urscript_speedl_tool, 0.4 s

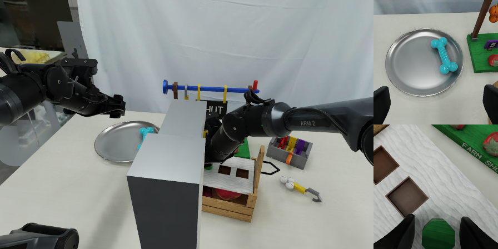R 57 439 477, -24 87 44, 87 -1 49, 41. L -213 300 519, 12 67 73, 99 0 -16, 91. Camera 566, 0 56 83, 100 0 0

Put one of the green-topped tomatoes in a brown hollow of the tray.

speedl(in_tool([0.000, -0.001, -0.001, 0.00, 0.01, 0.00]), a=5) # right
rq_move(147) # right
speedl(in_tool([0.000, 0.000, 0.000, 0.00, 0.00, 0.00]), a=5) # left
rq_move(22) # left
